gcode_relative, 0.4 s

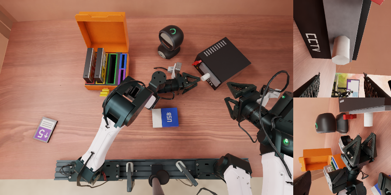R 257 -247 212, 78 37 -51, -46 -22 -86, 72. L 359 -178 68, 13 -99 -1, 1 -1 100, 50. Camera 58 28 787, 31 1 -95, -1 -100 -2

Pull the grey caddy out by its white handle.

T1 G91 G1 X0.0 Y0.0 Z0.0 A0.0 B0.0 C0.0 S71.9
T2 G91 G1 X-0.1 Y-0.1 Z0.2 A-0.2 B0.0 C0.0 S50.4
